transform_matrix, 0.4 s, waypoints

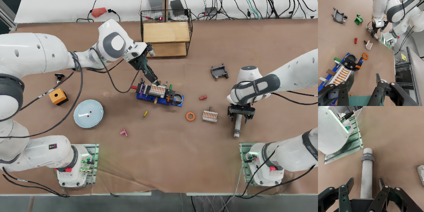R 202 -426 24, -55 -9 -83, 26 93 -27, 66. L 356 59 258, -40 -59 -70, -78 -18 60, 56. Camera -57 34 1055, 33 2 -94, -1 -100 -2
right matrix: -0.795 0.260 -0.547 0.202 0.364 0.927 -0.089 -0.426 0.484 -0.271 -0.832 0.024; gripper: 0.066
left matrix: 0.478 -0.782 -0.399 0.356 -0.789 -0.183 -0.586 0.059 0.386 0.596 -0.705 0.258; gripper: 0.056

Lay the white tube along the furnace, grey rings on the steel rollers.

right matrix: -0.796 0.271 -0.541 0.197 0.369 0.926 -0.078 -0.425 0.480 -0.262 -0.837 0.021
left matrix: 0.479 -0.781 -0.401 0.356 -0.789 -0.183 -0.587 0.059 0.385 0.597 -0.703 0.258
